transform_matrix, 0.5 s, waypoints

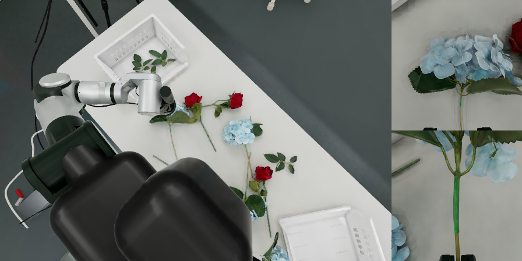R 77 -308 131, 17 -47 -86, -94 -34 0, 3. L 226 296 190, 6 6 -100, 82 -57 2, 27. Camera 153 20 1056, 13 13 -98, 72 -69 0
right matrix: 0.292 -0.942 0.165 0.077 -0.814 -0.336 -0.475 -0.308 0.502 0.004 -0.865 0.131; gripper: 0.003
left matrix: 0.566 0.822 0.063 0.226 0.820 -0.569 0.062 0.296 0.087 0.017 -0.996 0.190; gripper: 0.027

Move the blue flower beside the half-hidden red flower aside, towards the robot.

right matrix: 0.296 -0.940 0.168 0.075 -0.814 -0.341 -0.471 -0.307 0.500 0.003 -0.866 0.087; gripper: 0.000
left matrix: 0.565 0.822 0.063 0.226 0.820 -0.569 0.062 0.296 0.086 0.017 -0.996 0.190; gripper: 0.026
